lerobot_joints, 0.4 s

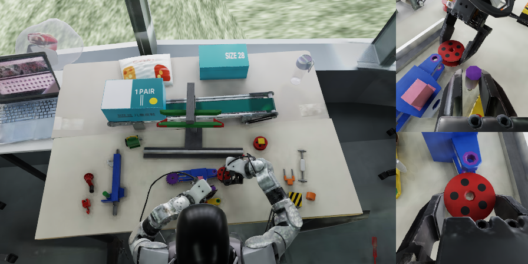R joints -41 -43 24 9 12 20 67, 301 -88 25, 11 69 -72, 99 -14 2, 53. L joints -28 27 -24 -47 -45 73 6, 232 -39 80, 48 -71 -51, -83 -56 0, 15. Camera -30 8 1063, 45 0 -90, -3 -100 -2
{"right_j1.pos": -41.1, "right_j2.pos": -43.4, "right_j3.pos": 24.2, "right_j4.pos": 9.0, "right_j5.pos": 11.7, "right_j6.pos": 20.5, "right_j7.pos": 67.0, "right_grip.pos": 65, "left_j1.pos": -27.7, "left_j2.pos": 26.9, "left_j3.pos": -23.8, "left_j4.pos": -46.6, "left_j5.pos": -44.7, "left_j6.pos": 72.9, "left_j7.pos": 5.7, "left_grip.pos": 19}

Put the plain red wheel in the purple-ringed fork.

{"right_j1.pos": -44.3, "right_j2.pos": -42.4, "right_j3.pos": 25.1, "right_j4.pos": 13.6, "right_j5.pos": 10.9, "right_j6.pos": 19.5, "right_j7.pos": 68.5, "right_grip.pos": 16, "left_j1.pos": -27.7, "left_j2.pos": 26.9, "left_j3.pos": -23.8, "left_j4.pos": -46.6, "left_j5.pos": -44.7, "left_j6.pos": 72.9, "left_j7.pos": 5.7, "left_grip.pos": 0}
